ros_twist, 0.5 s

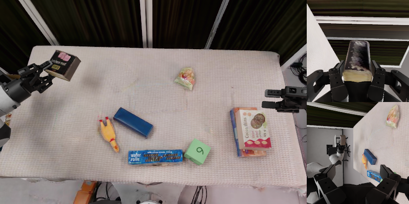R 441 -335 276, 17 92 -35, 0 -36 -93, 85. L 549 378 192, 70 -71 -1, 3 1 100, 50. Camera 181 -4 868, 36 1 -93, 6 -100 1

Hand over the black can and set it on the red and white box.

right_twist: {linear: {x: 0.016, y: 0.101, z: 0.000}, angular: {x: 0.10, y: -0.03, z: -0.15}}
right_gripper: {position: 0.085}
left_twist: {linear: {x: -0.005, y: -0.105, z: 0.036}, angular: {x: 0.00, y: -0.01, z: -0.07}}
left_gripper: {position: 0.010}
